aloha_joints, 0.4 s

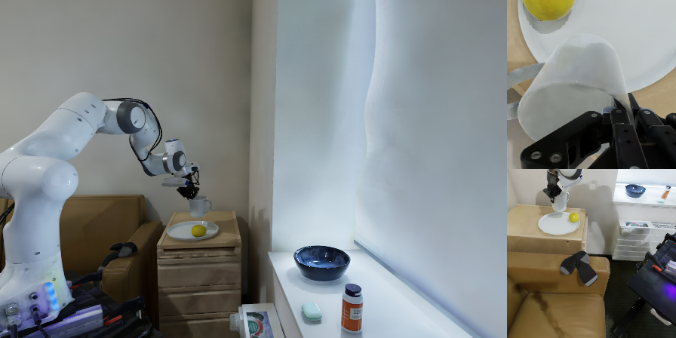R joints 20 46 2 -84 -13 150 17, 752 285 115, 35 4 -93, -22 98 -4, 8. Camera -213 -853 482, 79 60 -13, 61 -79 1
[0.356, 0.809, 0.026, -1.465, -0.230, 2.617, 0.295, 0.09]

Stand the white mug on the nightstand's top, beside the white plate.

[0.342, 0.794, 0.029, -1.418, -0.224, 2.539, 0.281, 0.00]
